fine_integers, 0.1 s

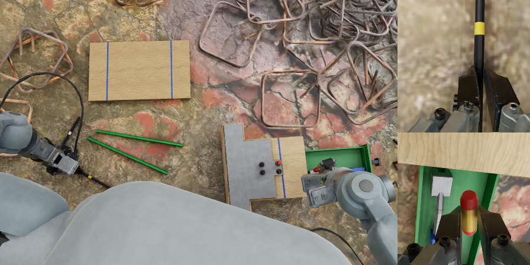R 304 -278 119, 27 5 -96, 80 55 25, 14. L 82 404 11, -14 -36 -92, -98 17 8, 8. Camera 108 20 1174, 18 6 -98, 31 -95 0
30378,-27840,11861,13731,25643,2532,1359,8244,40388,1130,18093,-21143,2598,812

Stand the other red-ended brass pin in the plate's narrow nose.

30114,-27834,14477,17393,24572,5611,0,8244,40388,1131,18092,-21142,2600,0
